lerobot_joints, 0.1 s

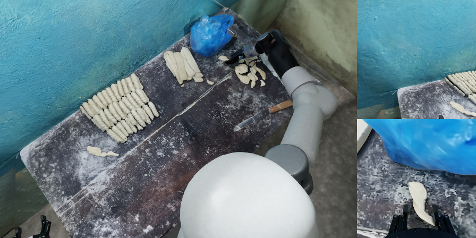R joints 53 69 -61 -43 50 33 42, 497 -624 31, 53 7 -85, 14 -99 0, 43. L joints 14 25 -53 -121 -17 47 -57, 395 432 249, 93 -25 -28, -26 -97 0, 69. Camera 133 59 1021, 27 -24 -93, -66 -75 0
{"right_j1.pos": 53.4, "right_j2.pos": 69.3, "right_j3.pos": -61.1, "right_j4.pos": -43.2, "right_j5.pos": 50.3, "right_j6.pos": 32.8, "right_j7.pos": 41.8, "right_grip.pos": 62, "left_j1.pos": 13.8, "left_j2.pos": 25.2, "left_j3.pos": -52.8, "left_j4.pos": -120.6, "left_j5.pos": -17.3, "left_j6.pos": 47.0, "left_j7.pos": -57.3, "left_grip.pos": 100}

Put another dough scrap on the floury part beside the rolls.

{"right_j1.pos": 54.4, "right_j2.pos": 66.0, "right_j3.pos": -61.7, "right_j4.pos": -38.8, "right_j5.pos": 48.8, "right_j6.pos": 31.4, "right_j7.pos": 42.5, "right_grip.pos": 62, "left_j1.pos": 13.8, "left_j2.pos": 25.2, "left_j3.pos": -52.8, "left_j4.pos": -120.6, "left_j5.pos": -17.3, "left_j6.pos": 47.0, "left_j7.pos": -57.3, "left_grip.pos": 100}
